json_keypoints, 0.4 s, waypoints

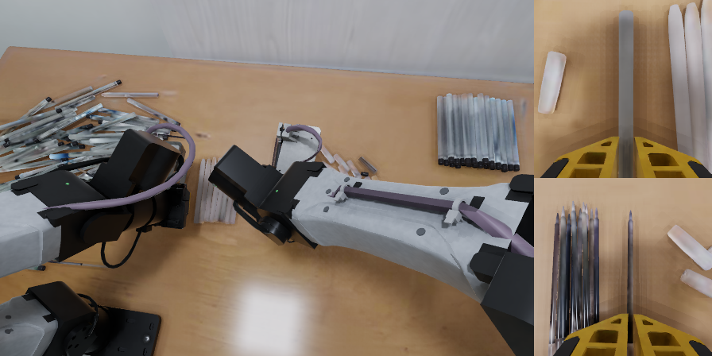R 292 26 16, 64 -7 -76, -9 -100 1, 2. L 220 234 17, 40 0 -92, 2 -100 1, 8. Camera 56 6 554, 38 13 -91, 14 -99 -8
{"right": {"points": [214.5, 34.3, 107.7, 292.7, 37.2, 16.1, 290.8, 15.4, 16.4]}, "left": {"points": [172.1, 233.8, 127.1, 220.3, 220.2, 17.2, 219.7, 248.2, 17.0]}}

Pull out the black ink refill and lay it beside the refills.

{"right": {"points": [225.9, 35.7, 103.5, 306.7, 34.0, 14.2, 304.2, 14.2, 14.6]}, "left": {"points": [168.0, 234.8, 122.1, 217.7, 227.6, 12.7, 216.7, 247.6, 12.8]}}
